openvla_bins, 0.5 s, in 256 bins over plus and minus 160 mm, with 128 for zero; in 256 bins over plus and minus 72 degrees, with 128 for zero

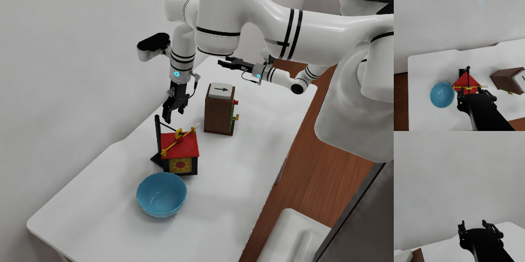R 116 -296 1228, -83 -36 42, 55 -42 73, 62. L -66 -49 864, -15 64 75, 63 -52 58, 53. Camera 799, 1 -73 -68

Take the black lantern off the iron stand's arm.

128 128 128 128 128 128 255 135 153 150 128 128 127 189
